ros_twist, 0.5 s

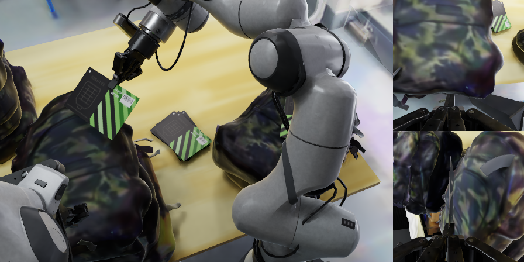R 606 -259 451, 1 87 -49, 6 -49 -87, 2. L 350 61 456, 16 -32 -93, -48 -85 21, 0. Camera -77 119 1252, 41 -43 -81, -72 -69 0

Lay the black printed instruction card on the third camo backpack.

right_twist: {linear: {x: 0.005, y: 0.115, z: -0.005}, angular: {x: -0.01, y: 0.00, z: 0.00}}
right_gripper: {position: 0.000}
left_twist: {linear: {x: 0.000, y: 0.000, z: 0.000}, angular: {x: 0.00, y: 0.00, z: 0.00}}
left_gripper: {position: 0.000}
